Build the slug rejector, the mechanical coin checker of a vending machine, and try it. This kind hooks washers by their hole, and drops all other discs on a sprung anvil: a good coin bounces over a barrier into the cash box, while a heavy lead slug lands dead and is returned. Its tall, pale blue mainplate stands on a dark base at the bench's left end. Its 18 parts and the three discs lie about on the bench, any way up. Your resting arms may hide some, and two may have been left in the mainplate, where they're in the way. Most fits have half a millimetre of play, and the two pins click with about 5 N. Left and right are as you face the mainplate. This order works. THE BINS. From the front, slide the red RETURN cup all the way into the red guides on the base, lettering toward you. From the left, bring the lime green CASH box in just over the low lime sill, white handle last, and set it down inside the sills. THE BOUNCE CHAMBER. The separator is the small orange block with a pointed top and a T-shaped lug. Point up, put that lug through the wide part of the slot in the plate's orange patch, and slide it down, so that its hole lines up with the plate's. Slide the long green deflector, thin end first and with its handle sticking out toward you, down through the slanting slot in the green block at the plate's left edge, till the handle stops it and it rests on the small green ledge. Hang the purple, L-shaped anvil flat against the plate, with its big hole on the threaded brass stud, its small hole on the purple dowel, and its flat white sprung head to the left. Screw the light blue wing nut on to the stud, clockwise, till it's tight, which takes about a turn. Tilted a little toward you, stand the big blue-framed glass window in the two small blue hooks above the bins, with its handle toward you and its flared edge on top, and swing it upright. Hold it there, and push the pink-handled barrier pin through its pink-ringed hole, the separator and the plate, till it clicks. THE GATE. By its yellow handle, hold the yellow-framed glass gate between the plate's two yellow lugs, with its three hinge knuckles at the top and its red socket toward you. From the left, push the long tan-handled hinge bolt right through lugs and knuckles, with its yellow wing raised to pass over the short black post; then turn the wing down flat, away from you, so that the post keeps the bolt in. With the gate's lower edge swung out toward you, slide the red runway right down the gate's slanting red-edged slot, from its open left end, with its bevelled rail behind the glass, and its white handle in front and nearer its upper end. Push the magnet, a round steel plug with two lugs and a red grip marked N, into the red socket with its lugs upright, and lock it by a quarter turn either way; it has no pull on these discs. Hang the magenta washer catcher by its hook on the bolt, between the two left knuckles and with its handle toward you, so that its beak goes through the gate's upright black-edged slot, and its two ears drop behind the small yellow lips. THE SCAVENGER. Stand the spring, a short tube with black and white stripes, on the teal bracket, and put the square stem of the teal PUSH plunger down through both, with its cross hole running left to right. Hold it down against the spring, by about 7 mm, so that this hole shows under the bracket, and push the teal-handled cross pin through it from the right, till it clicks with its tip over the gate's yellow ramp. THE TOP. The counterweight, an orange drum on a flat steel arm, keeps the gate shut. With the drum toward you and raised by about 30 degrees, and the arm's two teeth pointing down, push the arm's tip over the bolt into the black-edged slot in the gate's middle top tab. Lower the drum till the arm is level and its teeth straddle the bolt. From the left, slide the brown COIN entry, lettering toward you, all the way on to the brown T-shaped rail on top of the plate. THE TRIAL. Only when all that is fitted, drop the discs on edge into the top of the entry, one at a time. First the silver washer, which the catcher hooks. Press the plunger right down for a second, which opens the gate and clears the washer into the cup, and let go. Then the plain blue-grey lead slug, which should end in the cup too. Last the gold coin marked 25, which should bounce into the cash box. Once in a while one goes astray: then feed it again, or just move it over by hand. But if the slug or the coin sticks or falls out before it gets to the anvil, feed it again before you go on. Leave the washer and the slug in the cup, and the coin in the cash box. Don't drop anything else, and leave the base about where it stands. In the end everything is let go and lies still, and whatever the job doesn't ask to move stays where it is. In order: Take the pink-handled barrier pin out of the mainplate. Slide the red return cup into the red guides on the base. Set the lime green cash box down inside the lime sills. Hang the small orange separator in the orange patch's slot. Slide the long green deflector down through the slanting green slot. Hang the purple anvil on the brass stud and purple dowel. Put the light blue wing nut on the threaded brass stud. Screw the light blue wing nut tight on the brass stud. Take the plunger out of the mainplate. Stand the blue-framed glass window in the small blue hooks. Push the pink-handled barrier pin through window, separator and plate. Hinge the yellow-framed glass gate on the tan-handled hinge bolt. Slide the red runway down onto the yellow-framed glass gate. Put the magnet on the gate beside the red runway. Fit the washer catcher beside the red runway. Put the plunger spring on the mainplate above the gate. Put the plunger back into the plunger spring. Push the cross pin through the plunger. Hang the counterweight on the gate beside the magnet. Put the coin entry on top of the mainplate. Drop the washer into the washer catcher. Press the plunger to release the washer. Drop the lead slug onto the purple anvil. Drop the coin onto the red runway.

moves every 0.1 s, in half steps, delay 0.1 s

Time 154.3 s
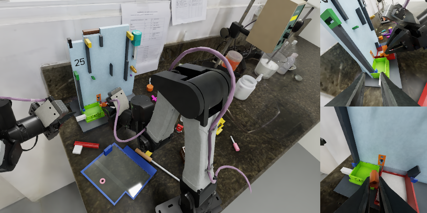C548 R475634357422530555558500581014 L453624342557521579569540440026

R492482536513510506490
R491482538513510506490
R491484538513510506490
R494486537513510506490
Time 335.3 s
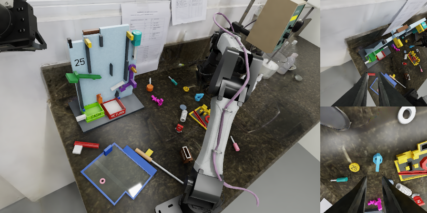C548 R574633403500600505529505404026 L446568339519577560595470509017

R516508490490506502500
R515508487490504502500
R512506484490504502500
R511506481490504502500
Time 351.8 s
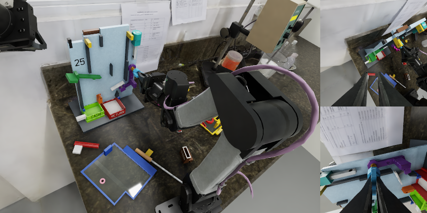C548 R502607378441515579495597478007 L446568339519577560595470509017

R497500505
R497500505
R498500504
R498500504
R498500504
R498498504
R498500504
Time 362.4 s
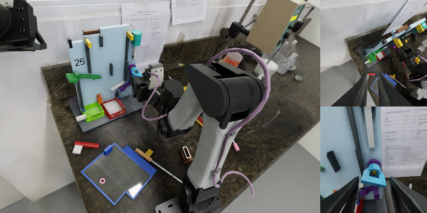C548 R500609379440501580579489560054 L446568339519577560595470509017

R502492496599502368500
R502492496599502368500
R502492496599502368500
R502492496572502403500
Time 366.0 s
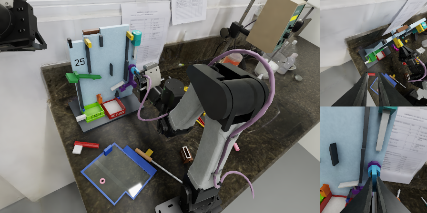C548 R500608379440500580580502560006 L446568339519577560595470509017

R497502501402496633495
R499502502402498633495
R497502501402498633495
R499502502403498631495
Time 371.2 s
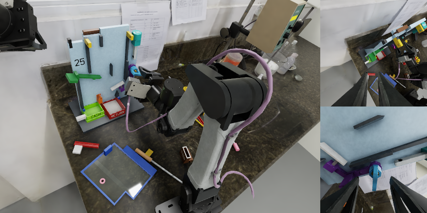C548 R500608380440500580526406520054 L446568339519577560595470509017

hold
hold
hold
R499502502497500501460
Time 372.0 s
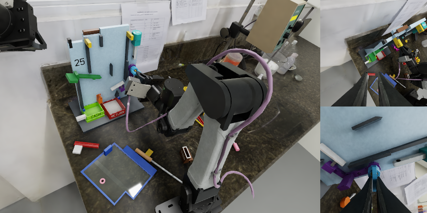C548 R500607380440500580527406520006 L446568339519577560595470509017

R500502500498500499494
R499502502500500500494
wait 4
R499502502472500536494
R499500502446498572495
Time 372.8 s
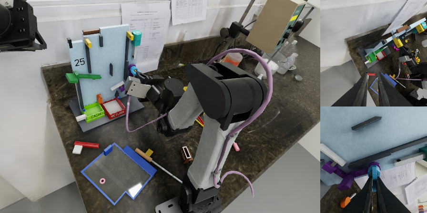C548 R500608380440500580530407522006 L446568339519577560595470509017

R501500503424498601495
R500500504413498616495
R498502504407498624495
R496502503405496628495
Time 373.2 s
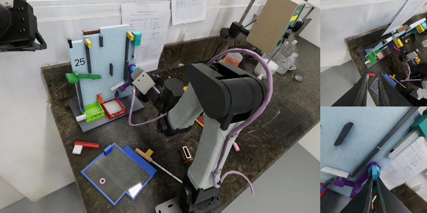C548 R500608380440500580568447551006 L446568339519577560595470509017

R498500504403498631494
R498502504401496630495
R498502504401496630495
R498502504403496631495
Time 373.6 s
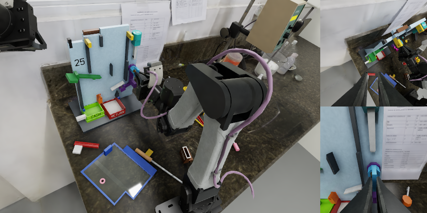C548 R500608380440500580578523558006 L446568339519577560595470509017

R496500503403498631495
R496500503403498631495
R500500500500500500494
R500500500500500500492
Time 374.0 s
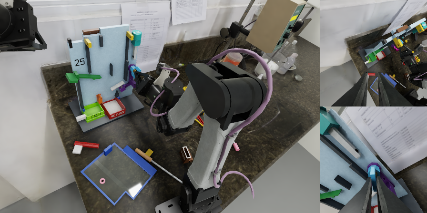C548 R500608380440500580560566545009 L446568339519577560595470509017

R500500500504500495492
R500500500495500506493
R500500500495500506493
R500500500495500506515
R500500500495500506515
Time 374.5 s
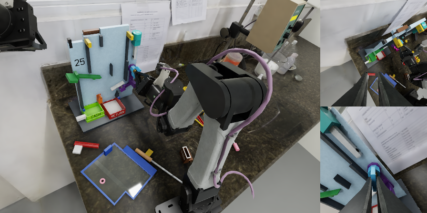C548 R500608380440500580562563547015 L446568339519577560595470509017

R500500500496500505512
hold
hold
hold
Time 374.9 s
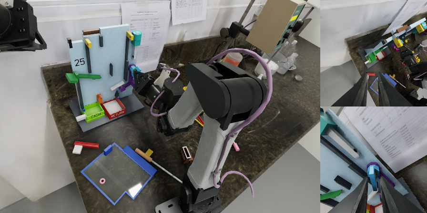C548 R500608380440501580561565545021 L446568339519577560595470509017

R507496486505498498500
R515494474505498498500
R521498459504494495500
R522494453505492494500
R520480458507484490500
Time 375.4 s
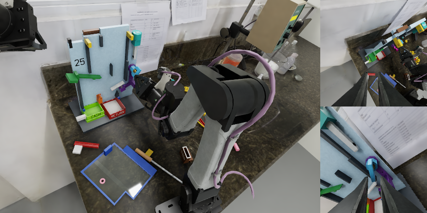C548 R503610375439503579561565545021 L446568339519577560595470509017

R512476459507476486500
R510464465509468480500
R505464465509462476500
R503460470510458474500
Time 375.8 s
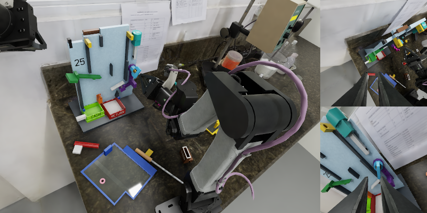C548 R506602372432502573560559554021 L446568339519577560595470509017

R499452478515454474500
R500448482517454473500
R499450484517452473500
R496456485517454473500
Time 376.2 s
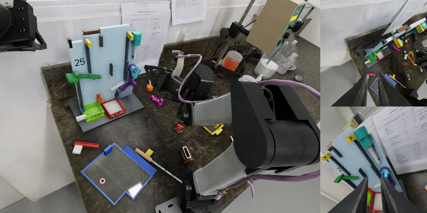C548 R508590372420503560554546570021 L446568339519577560595470509017

R494460489517456473500
R495468491516458475506
R494470493515460476506
R495480497515464478505
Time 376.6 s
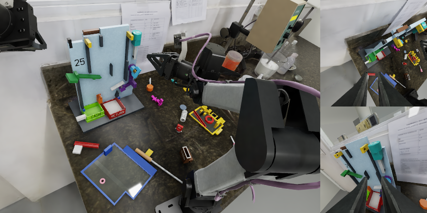C548 R508579374410507543544528586027 L446568339519577560595470509017

R495494502509468480500
R494504504506470483500
R495506506505472485500
R493504506507476486505
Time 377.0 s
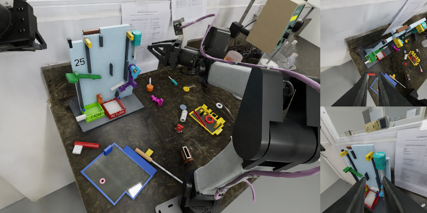C548 R507575377407512533535519592028 L446568339519577560595470509017

R494504504506478487505
R495506502505480489500
R495506502502480490500
R495508502501482494500
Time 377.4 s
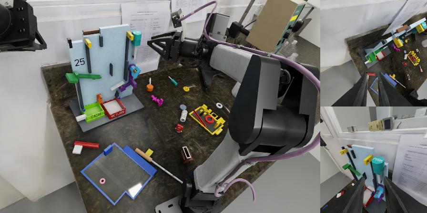C548 R506573380405517527529511595033 L446568339519577560595470509017

R494508499499482493500
R493510497498484495505
R493508497500484496505
R493510497500484496500
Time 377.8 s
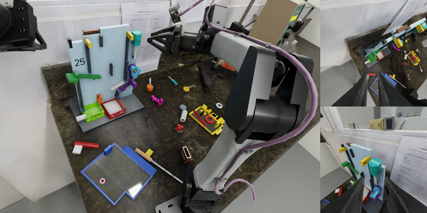C548 R506573382405521523524506597037 L446568339519577560595470509017

R492508498499484497500
R490508498499484497500
R489508495497484496500
R488504497498484499500
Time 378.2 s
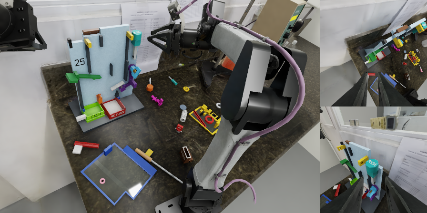C548 R506572385405524519521502598037 L446568339519577560595470509017

R487502499497486501500
R486504498497488501500
R488504492496490503500
R489506490494490504500
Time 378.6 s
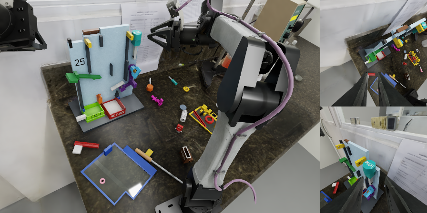C548 R505572386405525517517499598037 L446568339519577560595470509017

R490506489494492504500
R491506491493492506500
R492506489493494506500
R491504491493494506500
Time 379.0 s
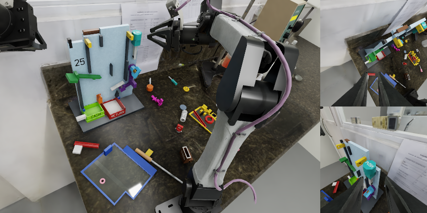C548 R505572386405525516516500599037 L446568339519577560595470509017

R493504492494494504500
R494506493496496505500
R497502496
hold
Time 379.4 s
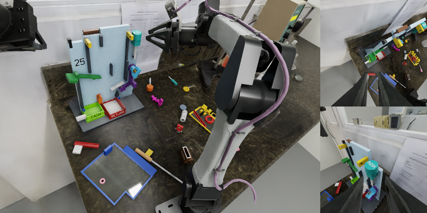C548 R504572385404524513514502599037 L446568339519577560595470509017

hold
hold
hold
hold
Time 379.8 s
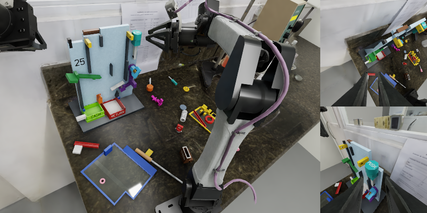C548 R504573385404523513514503599037 L446568339519577560595470509017

R501496498
R501494498
R501494498
R487494500
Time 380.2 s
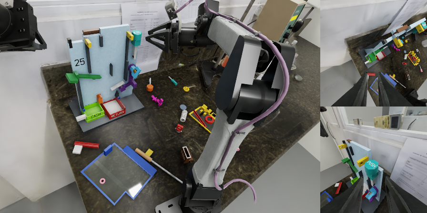C548 R504573385404523513514503599037 L446568339519577560595470509017

R472496503504500497500
R475496502
R476498504
R483500508504504497500
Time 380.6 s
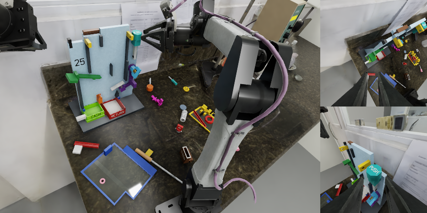C548 R500573385403522511512503599037 L446568339519577560595470509017

R485502508504506497500
R483504508502504496500
R485502508502504496500
R487502509504504495500
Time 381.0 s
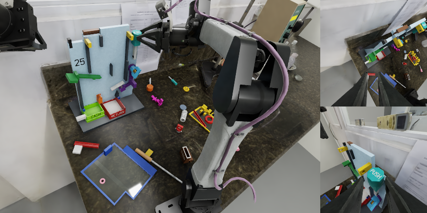C548 R496574384403522510511504599037 L446568339519577560595470509017

R489504508504504495500
R490508507502504496500
R495506506
R497504505502504496500
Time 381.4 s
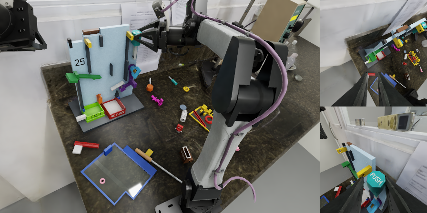C548 R495574385403522510511503599037 L446568339519577560595470509017

R500502504502504496500
R500502504502504496500
R500502504502504496500
R500502504503504495500
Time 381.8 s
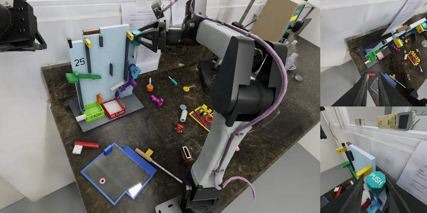C548 R494574385403523510511504599037 L446568339519577560595470509017

R502500505502504496500
R503498504
hold
hold
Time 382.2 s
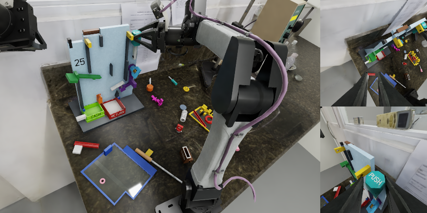C548 R494575385404524512513503599037 L446568339519577560595470509017

R502498501500500500463
R500498500500500500463
R499498497500498500471
R501498498500498500471
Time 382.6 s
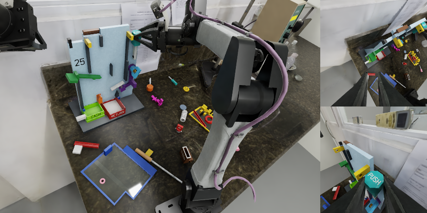C548 R495575385404524512513503599030 L446568339519577560595470509017

R501498498500498500471
hold
hold
hold
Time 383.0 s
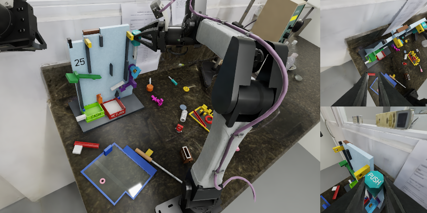C548 R495575385404525513514502599030 L446568339519577560595470509017

hold
R499504502499500502508
R497510505
R497516507496502498500
